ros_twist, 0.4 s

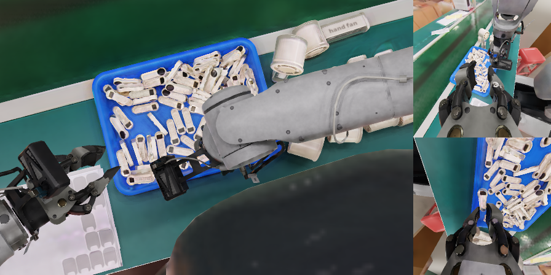R 303 -1 88, 1 14 -99, 98 17 4, 13. L 310 163 254, 35 -89 -29, -93 -36 0, 23. Camera 183 42 1022, 16 -4 -99, -26 -96 0

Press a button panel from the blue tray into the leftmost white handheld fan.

right_twist: {linear: {x: -0.003, y: -0.009, z: 0.058}, angular: {x: 0.40, y: -0.36, z: 0.50}}
right_gripper: {position: 0.000}
left_twist: {linear: {x: -0.009, y: -0.042, z: -0.008}, angular: {x: 0.02, y: -0.70, z: -0.18}}
left_gripper: {position: 0.023}
